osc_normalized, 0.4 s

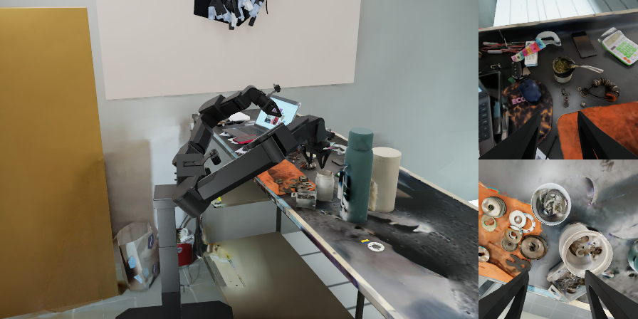R 597 -137 137, 14 10 -99, 52 -85 -1, 61. L 544 318 224, 77 0 -64, 0 -100 -1, 40. Base. Camera 76 -1732 756, 13 93 -34, 99 -13 0

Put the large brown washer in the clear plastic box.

[-0.196, 0.205, -0.163, -0.085, 0.085, 0.114, -0.26, 0.000, 0.000, 0.000, 0.000, 0.000, 0.000, 0.21, 0.000, 0.000, 0.000]
